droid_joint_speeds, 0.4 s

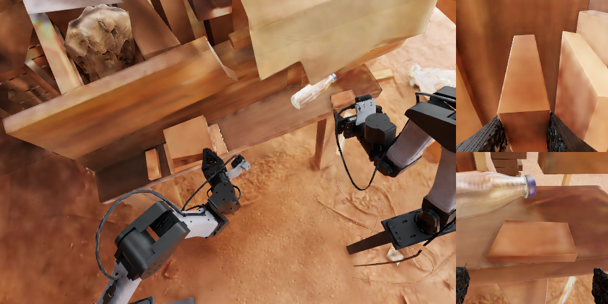R joints 14 113 19 74 19 4, 384 -403 23, 94 -11 -34, -9 -99 7, 91. L joints -62 144 72 70 -68 88, 378 72 53, 99 11 -2, -2 -2 -100, 29. Camera -11 10 839, 43 0 -90, -28 -95 -13

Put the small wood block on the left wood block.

[0.00, 0.00, 0.00, 0.00, 0.00, 0.00, 0.02, 0.00, 0.00, 0.00, 0.00, 0.00, 0.00, 1.00]
